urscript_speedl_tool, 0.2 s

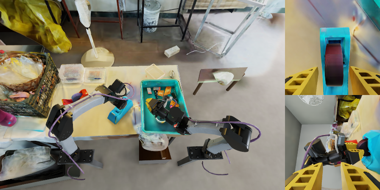R 46 762 397, -76 2 65, 2 100 0, 23. L -128 879 452, 20 94 27, 80 0 -61, 46. Camera 987, 2 87 50, 100 -2 0

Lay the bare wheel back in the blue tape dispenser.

speedl(in_tool([0.000, 0.000, 0.000, 0.00, 0.00, 0.00]), a=5) # right
rq_move(191) # right
speedl(in_tool([0.045, 0.000, -0.193, 0.02, -0.02, 0.01]), a=5) # left
rq_move(111) # left
